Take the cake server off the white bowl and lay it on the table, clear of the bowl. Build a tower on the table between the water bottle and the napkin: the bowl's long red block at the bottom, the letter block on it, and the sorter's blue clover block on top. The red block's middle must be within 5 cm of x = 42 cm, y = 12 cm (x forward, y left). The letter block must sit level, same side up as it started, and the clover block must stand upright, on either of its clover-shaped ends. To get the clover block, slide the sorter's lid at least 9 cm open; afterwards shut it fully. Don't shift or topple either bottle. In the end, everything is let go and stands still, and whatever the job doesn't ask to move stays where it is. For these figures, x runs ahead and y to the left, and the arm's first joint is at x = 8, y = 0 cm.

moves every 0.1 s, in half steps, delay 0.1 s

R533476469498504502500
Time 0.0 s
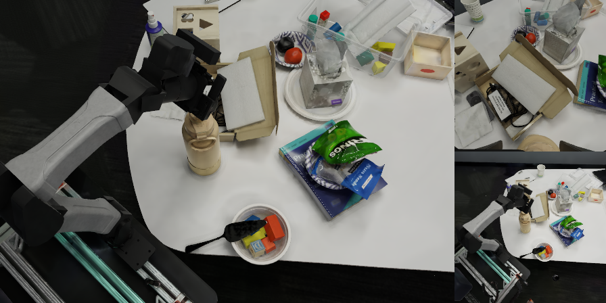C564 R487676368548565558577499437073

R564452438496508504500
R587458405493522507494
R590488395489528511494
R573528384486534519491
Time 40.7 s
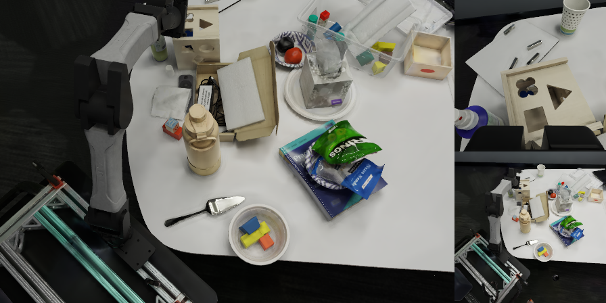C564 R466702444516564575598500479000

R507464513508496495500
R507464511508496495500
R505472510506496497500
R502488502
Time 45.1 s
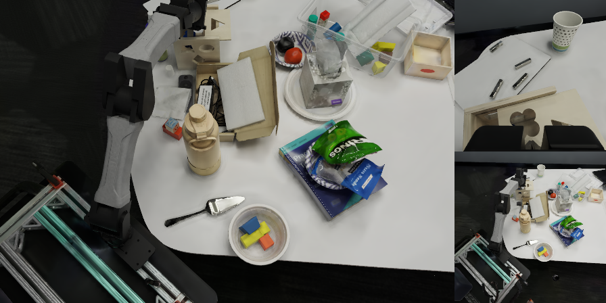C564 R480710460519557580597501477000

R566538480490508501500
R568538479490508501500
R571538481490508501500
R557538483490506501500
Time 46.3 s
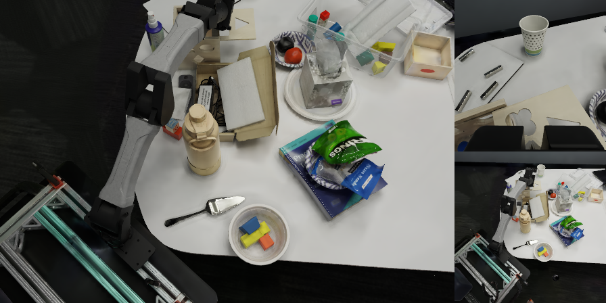C564 R499708460526555579595501468000

R413320476509464487510
R378356467499448490521
R352388468493436495507
R375450478490442499507
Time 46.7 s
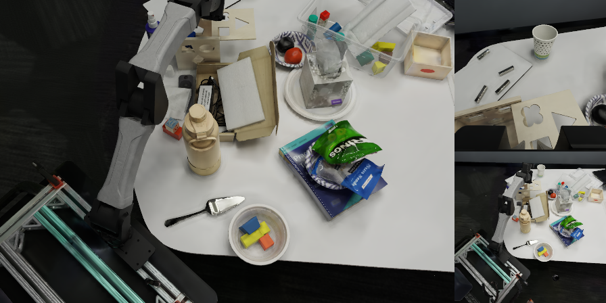C564 R490696455517559579598498480019

R415500490492452503500
R459492496500470500500
R477490492500482500500
R485492491498488500500
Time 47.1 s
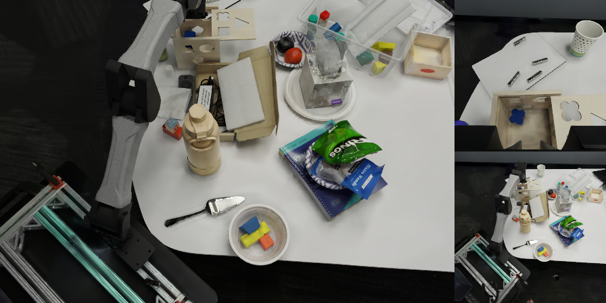C564 R477696454500563577600499501023

R487492491498492502500
R489488493500492502500
R492480497502494500500
R494478497504494500500
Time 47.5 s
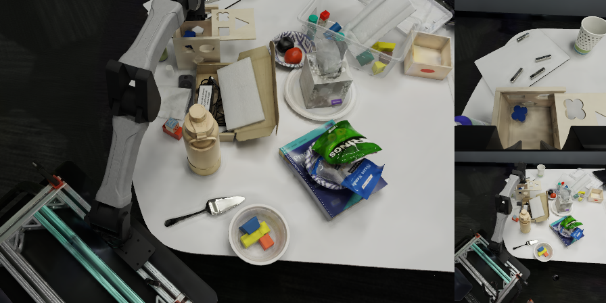C564 R476698453498565576600500503023

R496476500
R498476500
R500478500
R500478500
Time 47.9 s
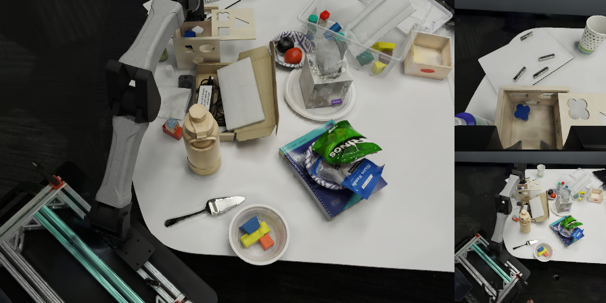C564 R475698453496565576600500506023

R502480498
R502482498
R502484498
R500488498
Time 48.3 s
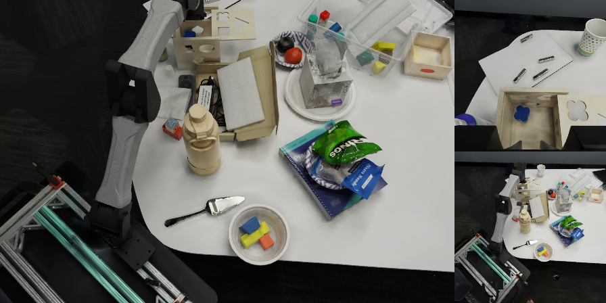C564 R475696453496564577600499506023

R500496498
R502504498
R502506498
R502506500
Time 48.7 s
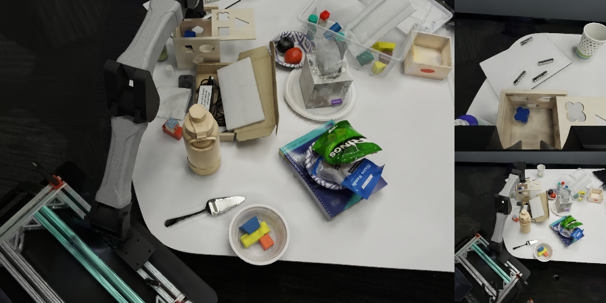C564 R475695453496564577600499506023

hold
hold
R496530524504500504500
R488558547509498507500
R482580562509496511500
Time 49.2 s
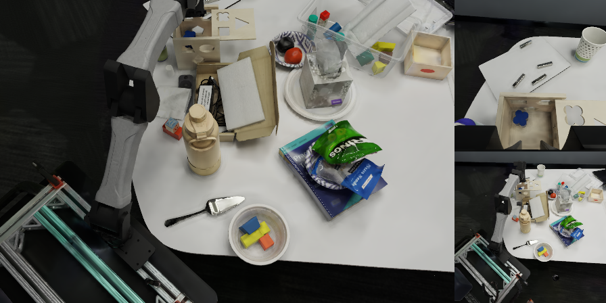C564 R476692457497558582600497506023

R474604565506492516500
R472630559500492518500
R469634553498492516500
R469624537493494511500
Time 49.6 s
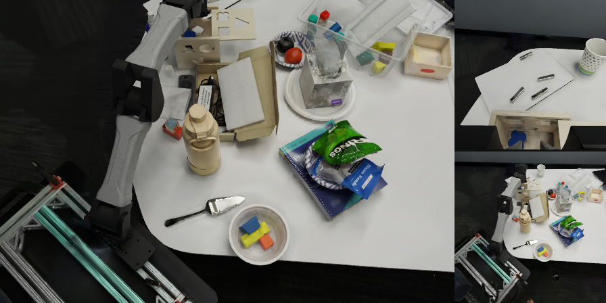C564 R476703465493553585600500508023

R472614527491496507500
R474610519488496505500
R477610516488496503500
R481588512490498503500
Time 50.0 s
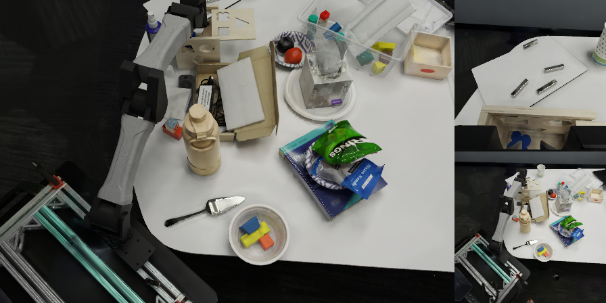C564 R474718468490556582599503510023

R483566508492498503500
R482544506
R485534508
R485534508
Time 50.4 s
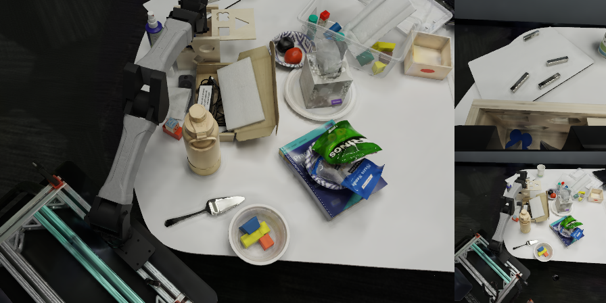C564 R474722468490557581599504510023

R485534508
R486534503
R490532499
R498520498
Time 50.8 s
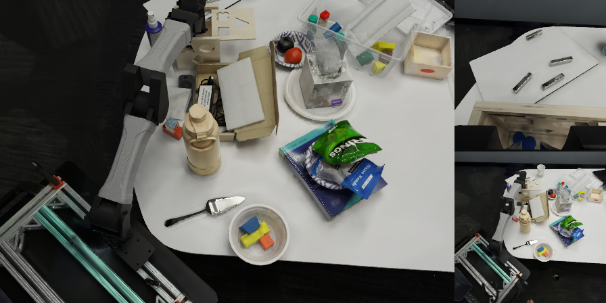C564 R472726469488558581599504512023

R504506500
R504498500
R504496500
R504498498
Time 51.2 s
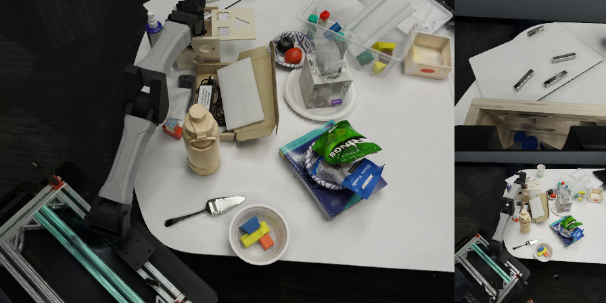C564 R472727469488558580599504512023

R504498498
R504498498
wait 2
R502510496
R500522496496500502500
R497530492492500503500
R497526494
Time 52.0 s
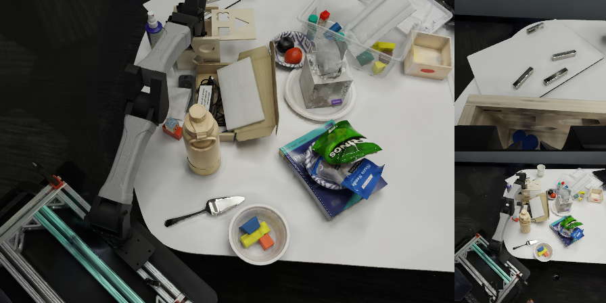C564 R472729469488559580599504511023

R500522498
R500522498
R499520494
R500516496
